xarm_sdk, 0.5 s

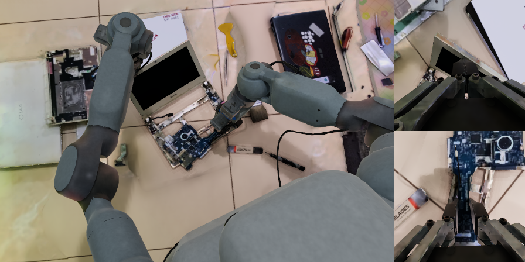R 306 -95 23, -15 40 -91, 94 34 0, 18. L 557 72 150, 0 9 -100, 66 -75 -6, 0. Camera 138 70 1356, 15 -7 -99, -44 -90 0
right.set_servo_cartesian([305.7, -94.7, 23.5, -179.8, -25.0, 109.8])
right.set_gripper_position(150)
left.set_servo_cartesian([557.0, 72.2, 149.8, -176.3, -3.4, 40.8])
left.set_gripper_position(0)

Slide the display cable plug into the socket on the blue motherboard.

right.set_servo_cartesian([305.5, -94.8, 23.5, -179.7, -25.1, 109.8])
right.set_gripper_position(0)
left.set_servo_cartesian([520.1, 58.8, 148.7, -170.4, 2.4, 55.9])
left.set_gripper_position(84)
